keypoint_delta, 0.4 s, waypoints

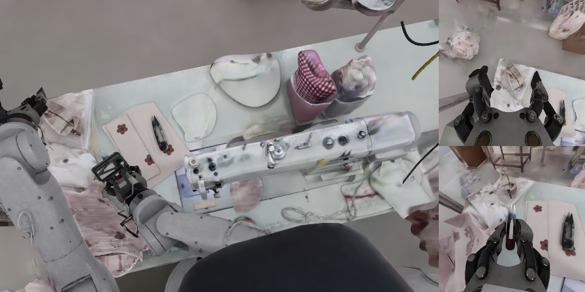R -275 911 136, -65 42 63, 74 20 64, 18. L -458 806 275, -35 64 68, 89 0 46, 84. Camera 1006, 0 98 20, 100 0 0

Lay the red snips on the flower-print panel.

R534522539564498560543484529 L500500500504501502496501497
